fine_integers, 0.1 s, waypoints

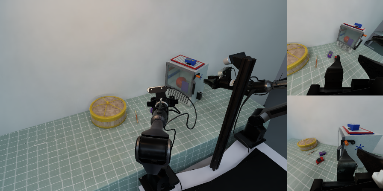R 286 -197 247, 92 34 -17, 35 -94 0, 37. L 247 123 245, 77 -55 -32, -53 -83 18, 61. Camera -441 580 841, 73 -37 -58, -45 -89 0
28578,-19735,24748,-22122,-3959,-18566,3670,24722,12308,24506,21855,-4850,14692,6074

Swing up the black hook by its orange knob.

29211,-19445,25295,-21949,-3982,-18775,3613,25343,10386,25484,21337,-5071,14862,5232
